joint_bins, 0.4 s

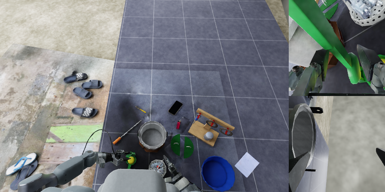R joints -88 25 -27 109 -58 -28 50, 252 -133 314, 82 57 -4, -2 11 99, 94. L joints 51 -29 36 -88 19 -36 6, 275 105 156, 17 -87 -47, -79 17 -59, 41. Camera 73 -28 1434, 49 3 -87, 4 -100 -1

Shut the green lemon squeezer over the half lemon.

122 126 133 108 146 156 161 239 145 122 126 143 217 126 55 101
